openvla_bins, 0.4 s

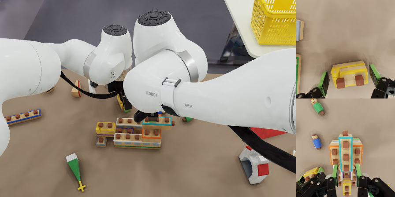R 14 47 765, 1 62 79, -3 79 -62, 38. L -97 16 968, 0 63 78, -37 -72 58, 84. Camera 778, 0 -62 -78

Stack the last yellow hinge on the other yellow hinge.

130 129 128 128 128 128 200 128 128 128 128 128 128 127
